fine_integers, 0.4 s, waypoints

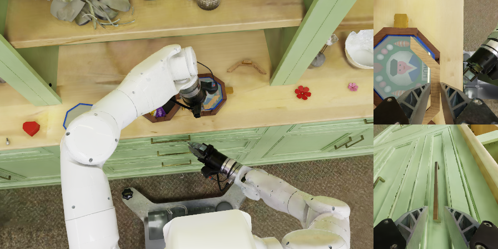R 421 -24 74, 63 75 -19, 29 -1 96, 27. L 501 -56 275, 0 -25 -97, -100 0 0, 14. Camera 89 35 1233, 34 -4 -94, -11 -99 0
42071,-2360,7410,9952,19780,17822,2747,50137,-5604,27510,20877,-20785,2676,1367

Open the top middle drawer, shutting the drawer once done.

43812,-1545,7025,9962,19753,17793,2783,50063,-7658,27272,20851,-20759,2655,0
